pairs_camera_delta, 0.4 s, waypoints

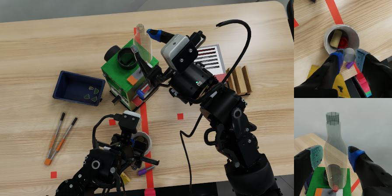R -10 -111 494, -71 -65 26, 70 -71 12, 36. L -26 126 692, 30 -4 95, 93 24 -28, 17. Camera 813, 0 -26 -96

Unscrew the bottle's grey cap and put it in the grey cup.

R: position x=-29 y=-17 z=+9 rotation rx=-1.5 ry=-2.0 rz=+0.2 grip=-36 | L: position x=+0 y=+0 z=+0 grip=-17
